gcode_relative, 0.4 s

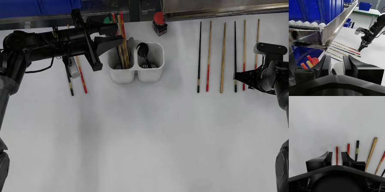R 471 -348 35, 26 -3 -96, 15 99 1, 20. L 515 41 240, 34 -89 -31, -92 -38 10, 21. Camera 108 -30 1019, 31 0 -95, 1 -100 0

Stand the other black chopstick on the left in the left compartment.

T1 G91 G1 X0.0 Y0.0 Z0.0 A0.0 B0.0 C0.0 S19.2
T2 G91 G1 X-4.6 Y12.4 Z14.8 A0.8 B-0.2 C0.0 S22.2
